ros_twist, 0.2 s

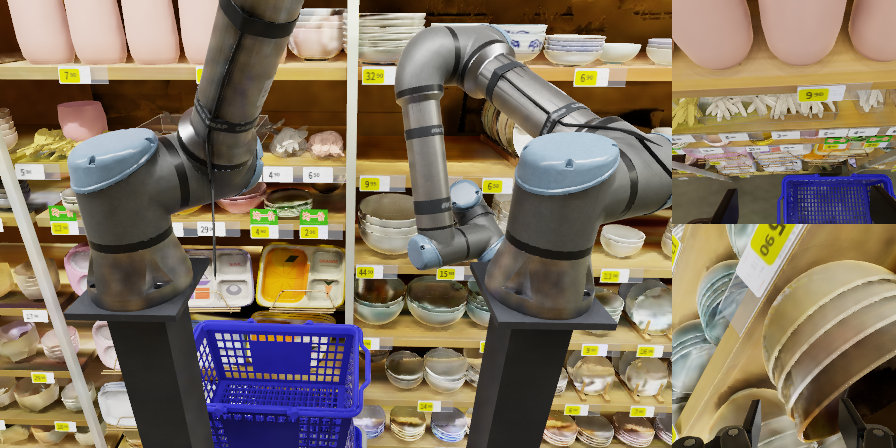R 543 -379 -179, 65 -35 -68, 73 53 43, 56. L 371 363 440, 49 2 -87, -2 -100 -3, 88. Camera -575 -18 399, 90 3 -44, 3 -100 0

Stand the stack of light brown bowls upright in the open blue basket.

right_twist: {linear: {x: -0.009, y: 0.015, z: -0.002}, angular: {x: 0.36, y: 0.21, z: -0.07}}
right_gripper: {position: 0.056}
left_twist: {linear: {x: 0.000, y: 0.000, z: 0.000}, angular: {x: 0.00, y: 0.00, z: 0.00}}
left_gripper: {position: 0.088}
